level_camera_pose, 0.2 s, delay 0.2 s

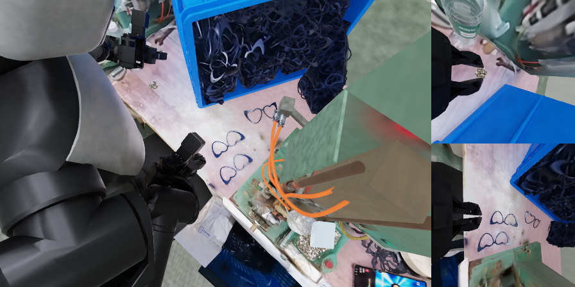R -50 801 175, 37 85 36, 70 0 -71, 3. L -230 807 616, 18 78 60, 96 0 -29, 30. Camera 858, 0 96 27, 100 0 0
R488700294537585536570500429003 L442702404518578560596500471030

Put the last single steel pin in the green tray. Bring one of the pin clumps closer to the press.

R497693269540584536567500426000 L449700384537578550580500441000
